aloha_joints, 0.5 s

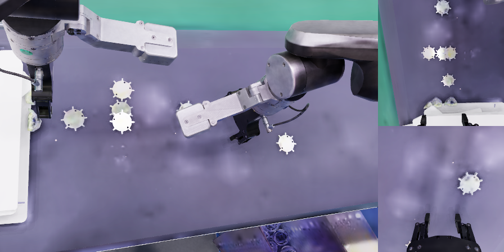R joints 91 36 -117 -110 32 54 42, 318 -118 30, -1 0 -100, 98 21 -1, 49. L joints -85 53 94 -106 -2 50 -80, 378 203 121, 0 -1 -100, -100 8 0, 69. Camera 166 185 697, 21 -30 -93, -15 -95 28
[-1.482, 0.916, 1.640, -1.853, -0.033, 0.873, -1.388, 1.00, 1.584, 0.632, -2.042, -1.916, 0.562, 0.944, 0.728, 0.71]

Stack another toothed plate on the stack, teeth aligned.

[-1.482, 0.916, 1.640, -1.853, -0.033, 0.873, -1.388, 1.00, 1.744, 1.007, -2.293, -2.135, 0.341, 0.759, 0.774, 0.70]
